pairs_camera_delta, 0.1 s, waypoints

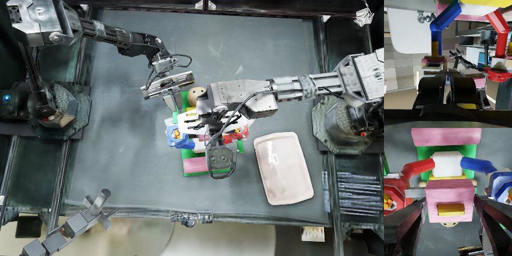R 43 8 719, -3 31 95, -99 10 -6, 53. L -36 -32 785, 33 93 -17, 94 -32 11, 0. Camera 909, 1 -28 -96

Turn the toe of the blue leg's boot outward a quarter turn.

R: rotation rx=+0.0 ry=-0.2 rz=+0.0 grip=-40 | L: position x=-30 y=+7 z=-6 rotation rx=-0.3 ry=-3.1 rz=-11.2
